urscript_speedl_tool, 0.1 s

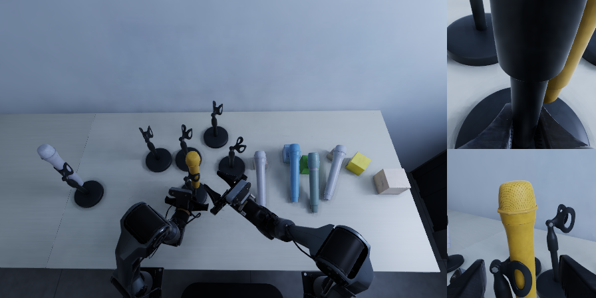R -56 747 297, -77 -1 64, 63 15 76, 62. L -153 926 325, 16 49 86, 98 0 -19, 16. Camera 967, -3 87 48, 100 3 0

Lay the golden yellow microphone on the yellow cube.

speedl(in_tool([0.000, 0.000, 0.000, 0.00, 0.00, 0.00]), a=5) # right
rq_move(96) # right
speedl(in_tool([0.000, 0.000, 0.000, 0.00, 0.00, 0.00]), a=5) # left
rq_move(255) # left
